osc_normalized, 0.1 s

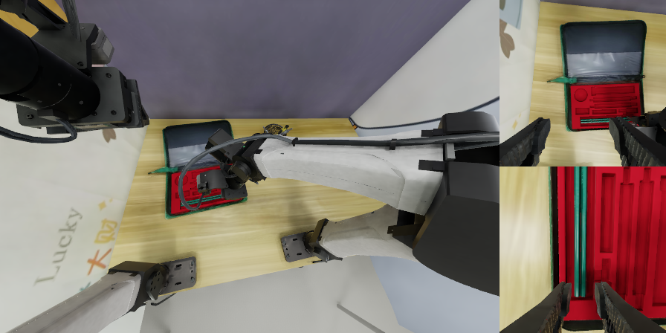R 205 24 59, 1 32 -95, 100 4 2, 20. L 276 180 317, 46 1 -89, 1 -100 -1, 50. Camera 53 13 518, 44 -17 -88, -18 -98 9

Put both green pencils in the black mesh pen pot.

[0.000, 0.000, 0.002, 0.000, 0.000, 0.000, 0.51, 0.000, 0.000, 0.000, 0.000, 0.000, 0.000, -0.24]
